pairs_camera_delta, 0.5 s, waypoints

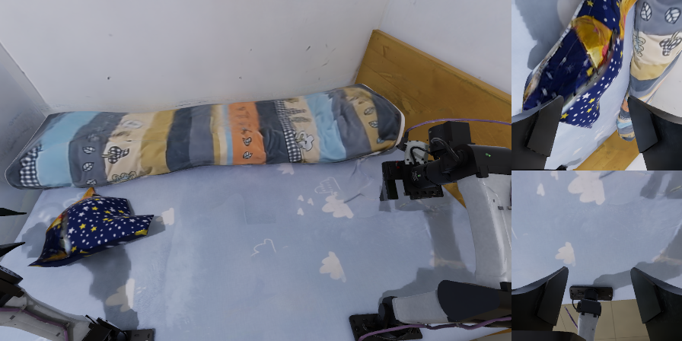R 412 73 633, -5 23 97, 100 -3 6, 87. L -741 182 680, -3 8 100, -2 -100 7, 87. Camera 812, 0 -68 -73

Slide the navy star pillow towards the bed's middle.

L: position x=-58 y=+20 z=+40 rotation rx=+1.9 ry=-1.8 rz=-24.6
